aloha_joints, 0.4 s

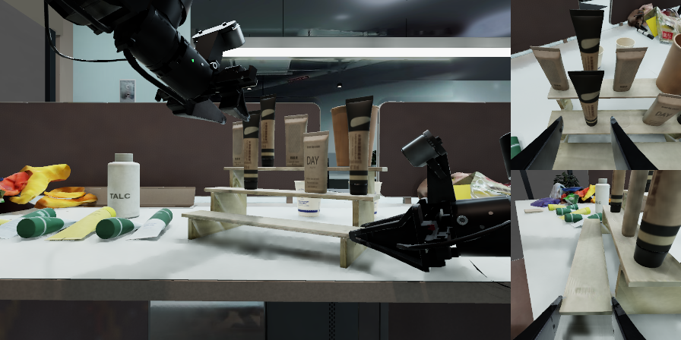R joints 8 120 18 89 -49 -10, 317 -134 39, 54 83 -17, 84 -55 -1, 49. L joints -33 92 62 9 -2 2, 424 40 197, 79 -48 -39, -53 -85 -1, 44. Camera -38 -5 116, 100 2 0, 2 -100 0
[-0.584, 1.607, 1.080, 0.157, -0.030, 0.027, 0.50, 0.143, 2.089, 0.315, 1.558, -0.863, -0.183, 0.56]

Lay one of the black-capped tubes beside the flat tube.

[-0.583, 1.678, 1.126, 0.184, -0.035, 0.024, 0.49, 0.143, 2.089, 0.315, 1.558, -0.863, -0.183, 0.47]
